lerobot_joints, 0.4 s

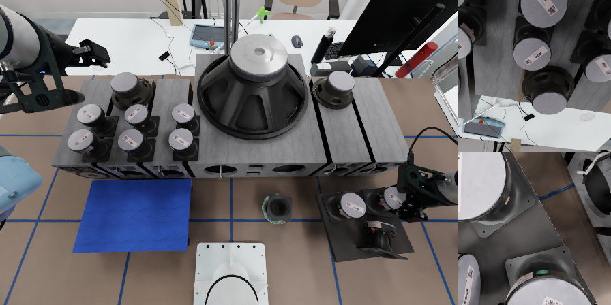R joints 44 -122 136 -68 119 -10, 252 -532 202, 0 -1 -100, 91 -41 0, 81. L joints -57 -126 -141 -52 -93 115, 516 341 496, 59 16 -80, -27 96 0, 87. Camera 165 11 811, 39 -1 -92, -1 -100 1
{"right_j1.pos": 43.6, "right_j2.pos": -122.1, "right_j3.pos": 136.3, "right_j4.pos": -67.9, "right_j5.pos": 118.7, "right_j6.pos": -9.6, "right_grip.pos": 93, "left_j1.pos": -57.5, "left_j2.pos": -126.2, "left_j3.pos": -140.5, "left_j4.pos": -51.6, "left_j5.pos": -93.4, "left_j6.pos": 114.6, "left_grip.pos": 100}

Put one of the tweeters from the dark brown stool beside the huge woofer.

{"right_j1.pos": 53.3, "right_j2.pos": -107.4, "right_j3.pos": 143.4, "right_j4.pos": -94.7, "right_j5.pos": 124.0, "right_j6.pos": -26.7, "right_grip.pos": 47, "left_j1.pos": -57.5, "left_j2.pos": -126.2, "left_j3.pos": -140.5, "left_j4.pos": -51.6, "left_j5.pos": -93.4, "left_j6.pos": 114.6, "left_grip.pos": 100}
